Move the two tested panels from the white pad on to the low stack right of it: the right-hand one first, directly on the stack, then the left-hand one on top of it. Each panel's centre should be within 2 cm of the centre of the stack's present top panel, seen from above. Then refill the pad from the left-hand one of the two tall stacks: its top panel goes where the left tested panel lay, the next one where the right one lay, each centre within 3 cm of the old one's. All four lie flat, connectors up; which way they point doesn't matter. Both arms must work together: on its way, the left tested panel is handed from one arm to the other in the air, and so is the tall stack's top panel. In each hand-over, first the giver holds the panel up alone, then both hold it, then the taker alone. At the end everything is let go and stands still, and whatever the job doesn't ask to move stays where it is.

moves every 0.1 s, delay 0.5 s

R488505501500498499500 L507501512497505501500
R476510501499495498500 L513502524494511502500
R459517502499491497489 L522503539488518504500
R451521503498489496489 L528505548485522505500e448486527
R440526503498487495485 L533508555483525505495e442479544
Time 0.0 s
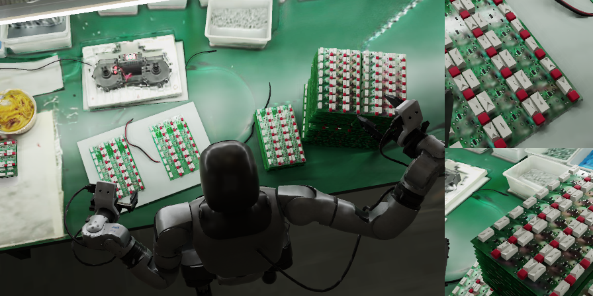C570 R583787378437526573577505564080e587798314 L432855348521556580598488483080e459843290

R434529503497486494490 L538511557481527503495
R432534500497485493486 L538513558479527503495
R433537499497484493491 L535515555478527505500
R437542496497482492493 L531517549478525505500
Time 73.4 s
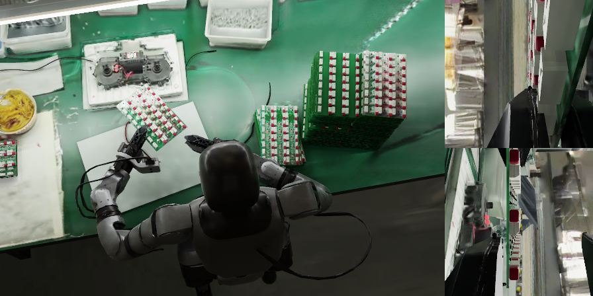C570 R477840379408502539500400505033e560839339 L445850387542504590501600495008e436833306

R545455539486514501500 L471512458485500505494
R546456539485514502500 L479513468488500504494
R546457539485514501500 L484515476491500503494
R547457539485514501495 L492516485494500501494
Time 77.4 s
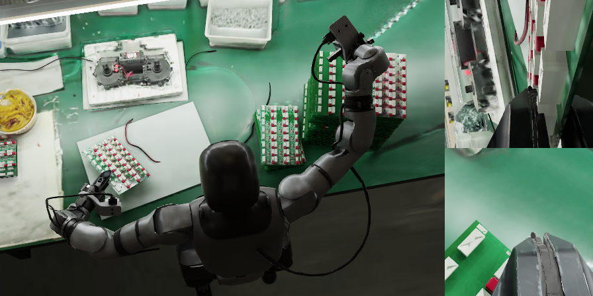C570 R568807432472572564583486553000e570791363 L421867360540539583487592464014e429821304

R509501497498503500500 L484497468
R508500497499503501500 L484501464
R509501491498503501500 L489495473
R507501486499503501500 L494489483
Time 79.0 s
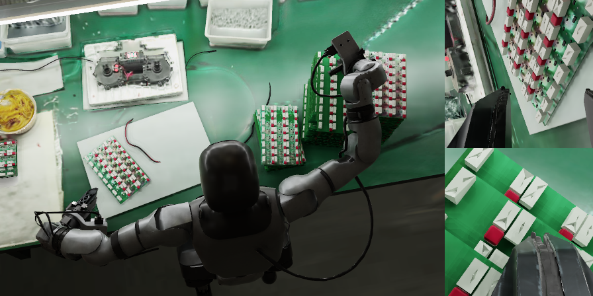C570 R571813419479576562585483549000e578795354 L414862344539547580482588457030e427813300

R504468483523482486505
R503470477525480481500
R504473472526478476508
R505473470527478474506
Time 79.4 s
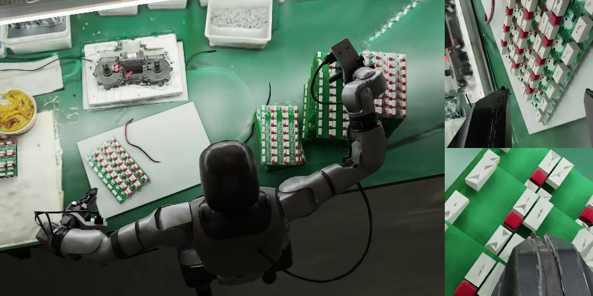C570 R571811415475573564581479555005e582797348 L414863345538547580482588456030e427813300

R506477468526478472509
R507481467525479470506
R507485464522480471509e500516464
R508489462520481472507e499511463
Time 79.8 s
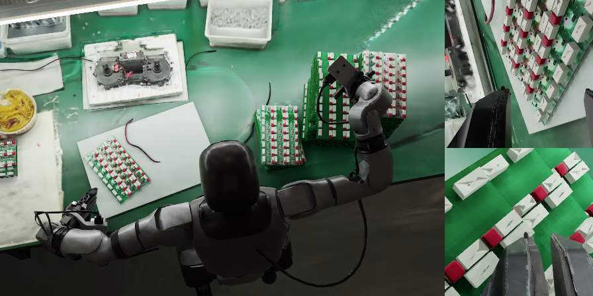C570 R570808406470563572556450566010e585805337 L414863345538547580482588456030e427813300

R507490454516483477515
R507490447514486482512
R509492442509491486518e491507460
R510494440506493489513e490500456
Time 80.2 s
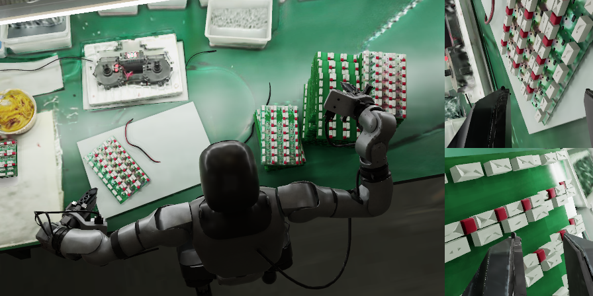C570 R570804396469553579521423560020e585813327 L414863345538547580482588456030e427813300

R508493450503495493510
R506492462503496496500
R505495479
R504498490
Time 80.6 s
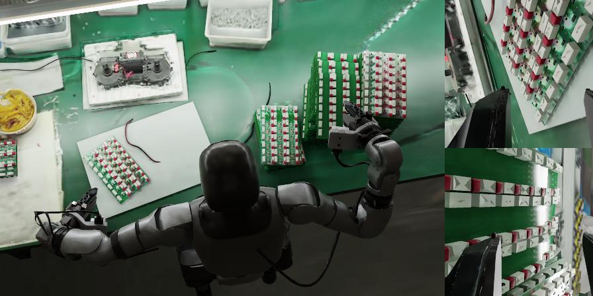C570 R571801378466546582492412547040e583819315 L414863345538547580482588456030e427813300

R504498497
R505500499
R505500499497501501500
R505501499497502501500
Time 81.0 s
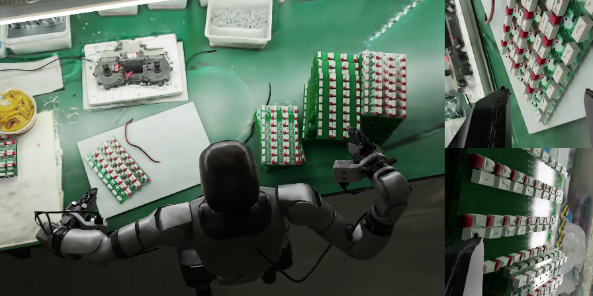C570 R572800364465545582482411542049e579819305 L414863345538547580482588456030e427813300

R505501499497502501500
R505501499497502501500
R505500499497501501500
R505500499497501501500
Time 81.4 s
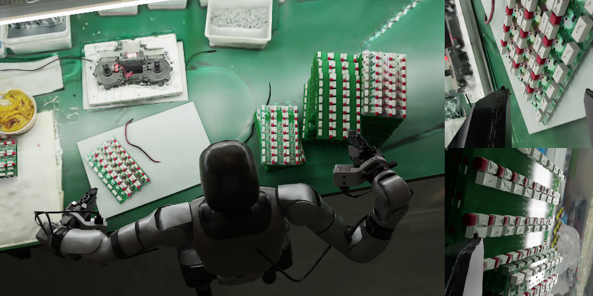C570 R571799363464544582481410540049e579819304 L414863345538547580482588456030e427813300

R505500499497502501500
R505500499497502502500
R505500500497502502500
R503509500502501504500
R502518499507500507500
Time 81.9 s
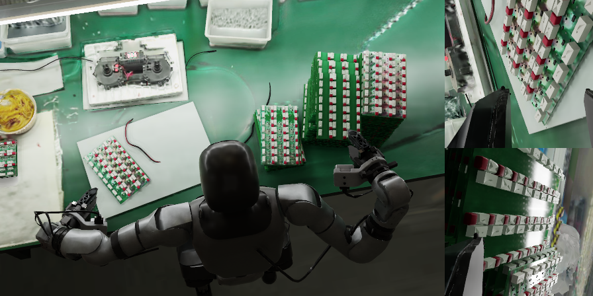C570 R572799363464544582481410540049e578820304 L414863345538547580482588456030e427813300

R499529499514499509500
R497535500516498509500e464535497
R498533500514498507500e469523495
R499527499511497505500
R497515506505498503500
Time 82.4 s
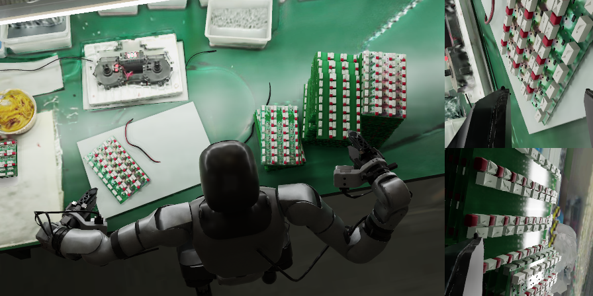C570 R572801363463537585487407534049e575824304 L414863345538547580482588456030e427813300

R495507513
R492503520497500500500e503499501
R491503523496501500500e505497500
R492504522495501500500
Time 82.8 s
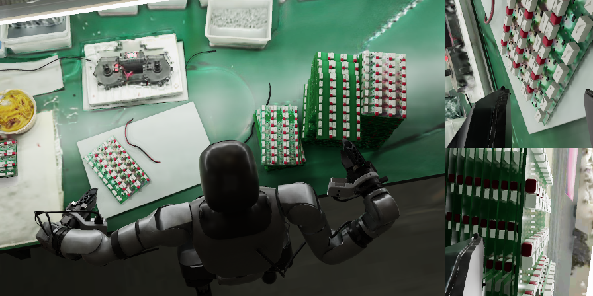C570 R570812363458514590495401513049e564835306 L414863345538547580482588456030e427813300

R493503520496501500500
R498503512496501501460
R501504505496501501460e505496497
R503504501496500501465
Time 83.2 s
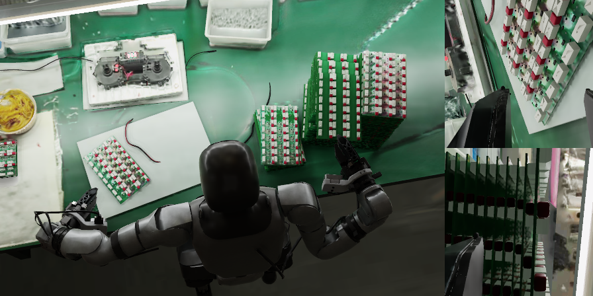C570 R566813369457510590495401509049e562838309 L414863345538547580482588456030e427813300

R504504500496500500484
R504507500495500499491
R505509500494501500492
R504509500494501500492
